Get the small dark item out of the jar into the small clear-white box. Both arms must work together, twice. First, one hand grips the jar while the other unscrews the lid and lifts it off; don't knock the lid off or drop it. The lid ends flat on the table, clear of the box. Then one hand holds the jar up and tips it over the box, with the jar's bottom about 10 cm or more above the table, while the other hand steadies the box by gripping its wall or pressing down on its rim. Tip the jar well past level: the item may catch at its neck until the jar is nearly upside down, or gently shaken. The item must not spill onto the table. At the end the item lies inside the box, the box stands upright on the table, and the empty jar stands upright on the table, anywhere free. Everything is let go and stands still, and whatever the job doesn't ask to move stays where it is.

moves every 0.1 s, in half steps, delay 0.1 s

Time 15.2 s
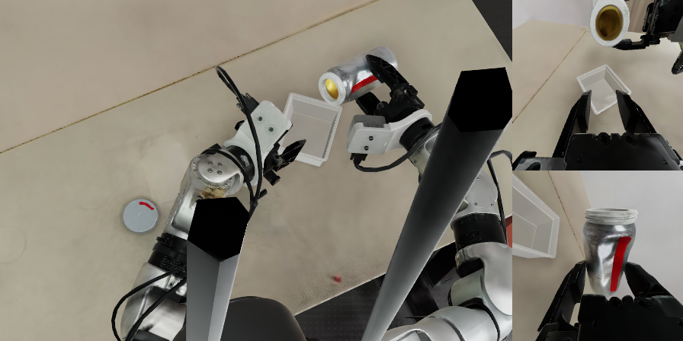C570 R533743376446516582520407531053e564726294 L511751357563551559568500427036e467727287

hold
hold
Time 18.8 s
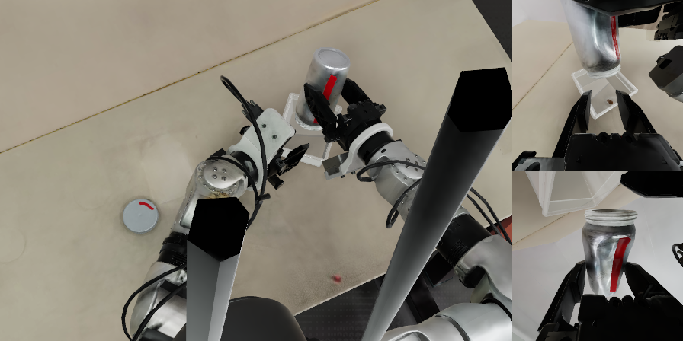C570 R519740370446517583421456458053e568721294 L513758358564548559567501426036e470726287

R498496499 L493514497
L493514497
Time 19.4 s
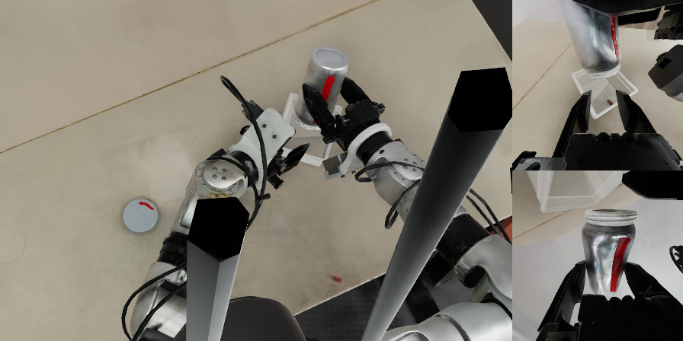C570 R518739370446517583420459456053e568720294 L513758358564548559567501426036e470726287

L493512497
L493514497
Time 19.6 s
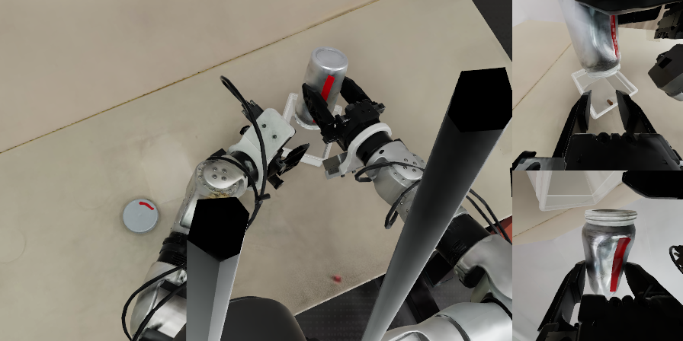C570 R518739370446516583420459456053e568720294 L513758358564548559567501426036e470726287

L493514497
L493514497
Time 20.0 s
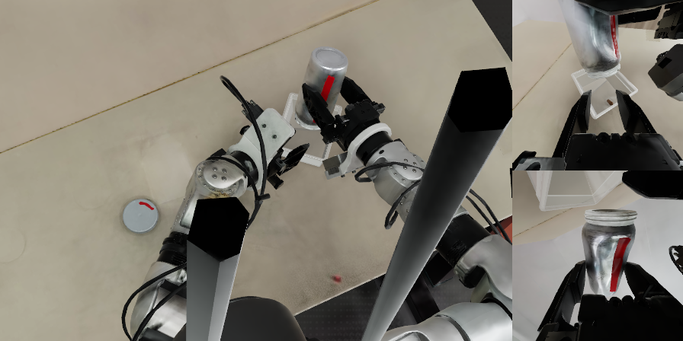C570 R518739370446516583420459456053e568720294 L513758358564548559567501426036e470726287

R531492498484504524490 L496486500
R541482500479506535490 L496470498
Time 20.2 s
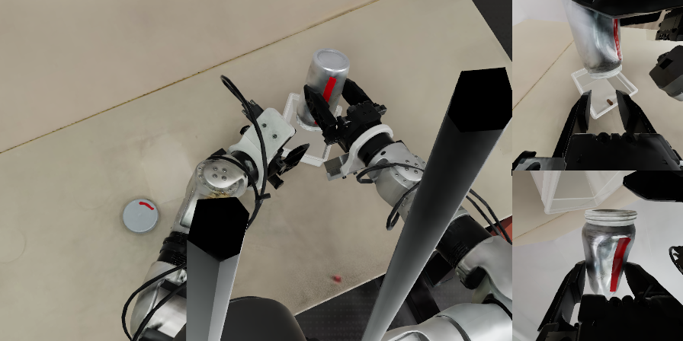C570 R520740370446517583421457458053e569720293 L513758358564550559568501426036e470726287

R542474502480506537490 L498454499
R527480502462510567490 L490446492
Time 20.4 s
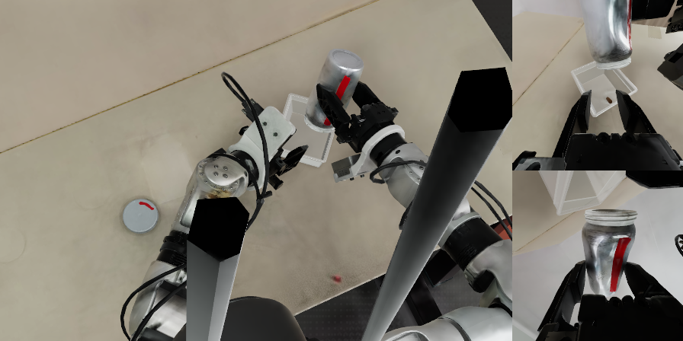C570 R524739369446518583424447462053e570719291 L511757358562553558569500427036e469726287

R514484503443516591490 L486442481507500494500
R505490504432518608490 L473444465510500491500
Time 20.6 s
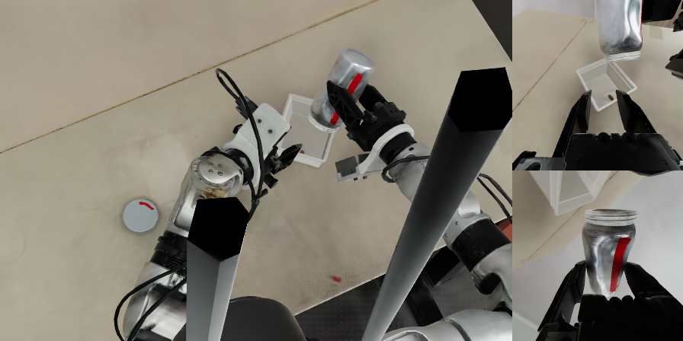C570 R526738369446517582435430472053e571718290 L509755357561554558570499428036e467727286

R504492502432518608490 L462446456512500492500
R504494502452514580490 L478450465511502494500
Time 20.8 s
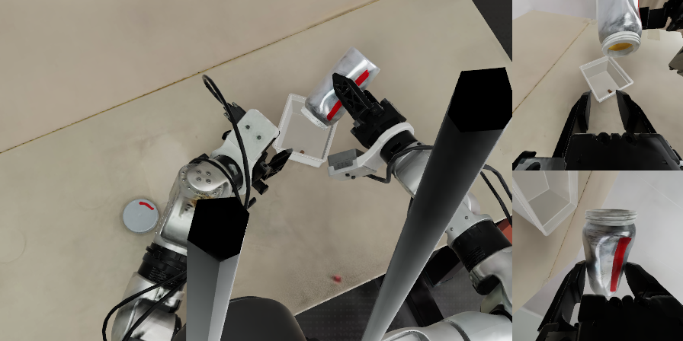C570 R526737369446517582459409492053e571720290 L505753353560553560571499430036e463731284

R504492502453514578490 L476452464511502494500
R504494502445514586490 L468458457510500491500
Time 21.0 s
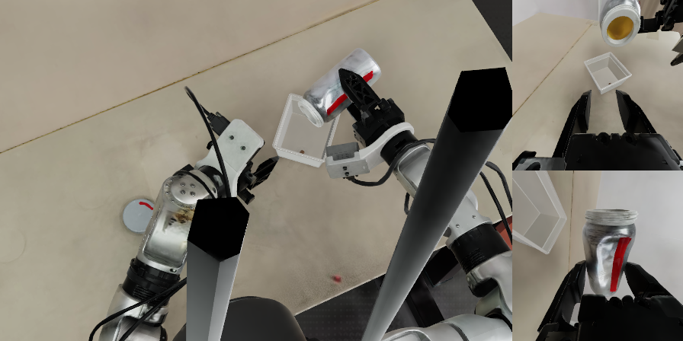C570 R526737369446516583478403505053e570722289 L501751351559553561572500430036e460733281

R502494501454512574490 L467464465509498493500
R502492501453512578490 L465458464512498492500
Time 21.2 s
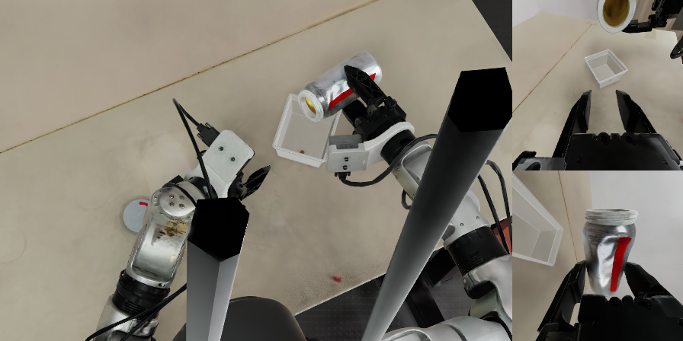C570 R526737369446517583507403524053e569725288 L497750346559552562572499431036e456736278

R502492501445514586490 L460460460512500492500
R500492500454510574490 L463466468511500494500
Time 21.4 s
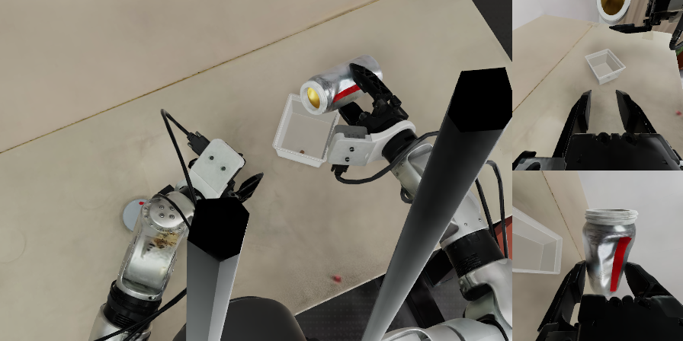C570 R526737370447517583528411536053e568727288 L494749343559550563573499432036e454738275

R513492499471506551490 L464464466511500494500
R527494498484504534490 L458466461510498491500
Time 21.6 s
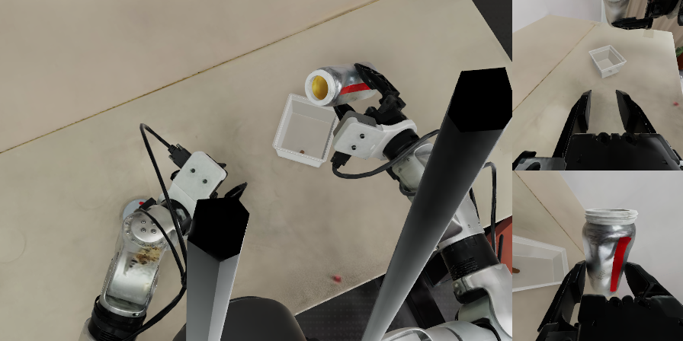C570 R527737370447517583547425546053e567729287 L490748339559550564574500432036e450739271

R526496500490504524490 L460468466509498493500
R530502499489504528490 L460466466511498494500
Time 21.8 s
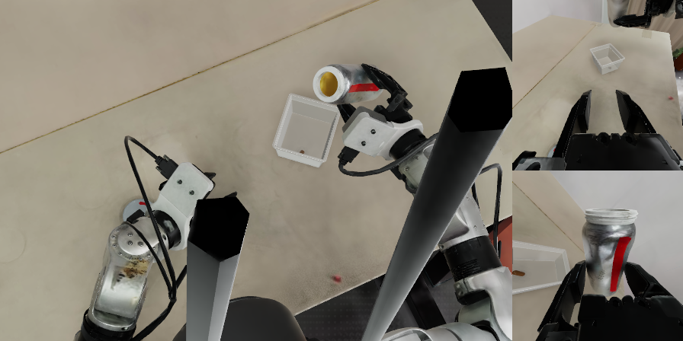C570 R529738370447517583554431549053e567729286 L486747335558549565575499433036e448740268

R536508497485502531490 L453470461511498494500
R531508498487502527490 L459474468511498494500
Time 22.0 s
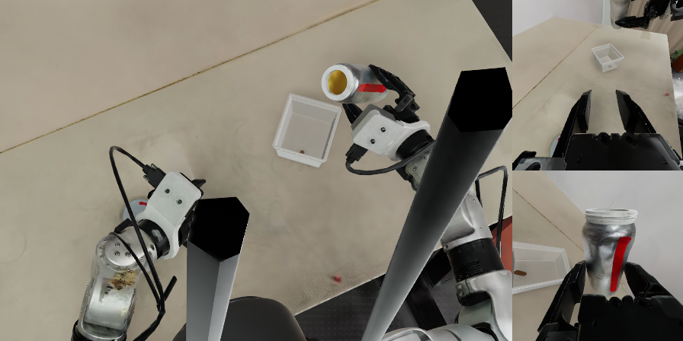C570 R532738369447517583559437551053e567730286 L482746332558548566575499434036e446741264

R531510498486502529490 L459470468513498495500
R531518498485504533490 L453468461513498495500
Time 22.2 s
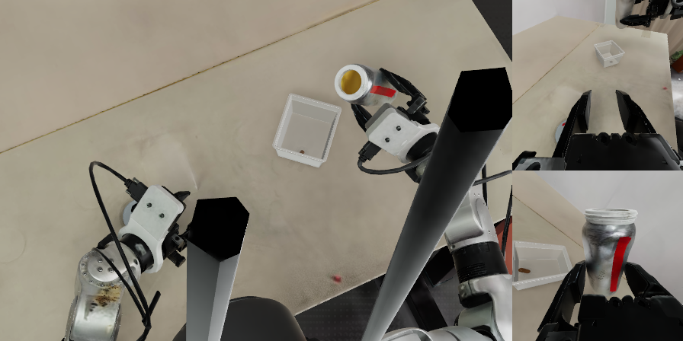C570 R535740369446517583564444553053e566730285 L478746329558547567576498435036e443741260

R527516498489504528490 L455472467512498496500
R527520498488504530490 L456470469512498496500
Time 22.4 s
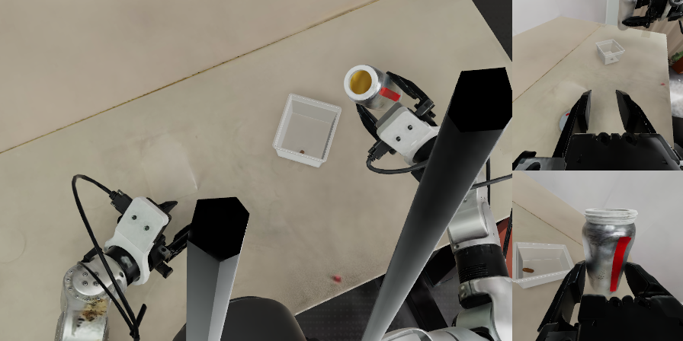C570 R537741369446517583568450554053e566731285 L475746326558546568577498436036e442742256

R527526498485504531490 L448472464513498495500
R522520498487504527490 L455476468512498496500
